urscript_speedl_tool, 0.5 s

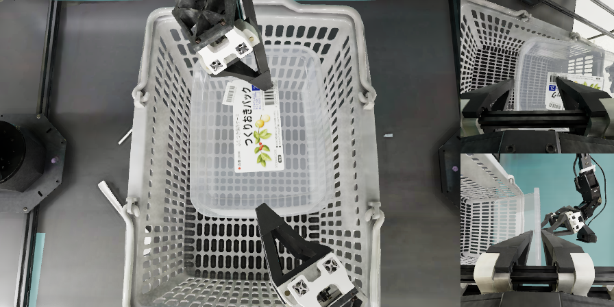R 14 417 28, -57 13 81, -3 -99 13, 9. L 12 435 217, 54 78 -33, 11 -45 -89, 65. Camera 793, -5 97 24, 100 5 0

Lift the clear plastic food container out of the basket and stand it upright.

speedl(in_tool([-0.086, -0.009, -0.079, 0.02, 0.06, -0.03]), a=5) # right
rq_move(255) # right
speedl(in_tool([0.077, 0.019, 0.058, 0.03, 0.34, -0.06]), a=5) # left
rq_move(10) # left
